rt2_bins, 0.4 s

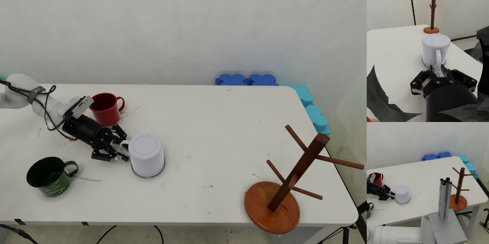R 434 78 26, -2 -90 -44, -100 2 2, 37. Camera 74 -220 637, 65 21 -73, 31 -95 1

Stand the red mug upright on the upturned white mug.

0 136 176 166 142 123 127 122
